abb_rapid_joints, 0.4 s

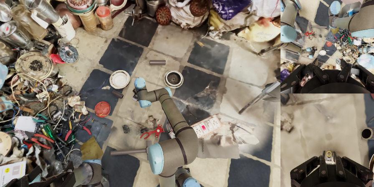R joints 101 -52 84 -123 -91 47, 653 -47 26, -1 0 -100, 58 81 0, 32. L joints 0 -107 32 -15 -62 -91, 258 225 724, 47 2 -88, -3 100 1, 87. Camera 320 -19 1151, 31 -3 -95, -7 -100 0
T_ROB_R: MoveAbsJ [100.8,-51.5,84.3,-122.6,-90.7,47.1], vmax, fine, tool0;
T_ROB_R: g_MoveTo 31.6;
T_ROB_L: MoveAbsJ [0.4,-106.6,31.9,-14.9,-62.0,-90.5], vmax, fine, tool0;
T_ROB_L: g_MoveTo 87.0;

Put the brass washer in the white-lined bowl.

T_ROB_R: MoveAbsJ [101.1,-51.8,84.9,-123.0,-90.7,46.8], vmax, fine, tool0;
T_ROB_R: g_MoveTo 31.8;
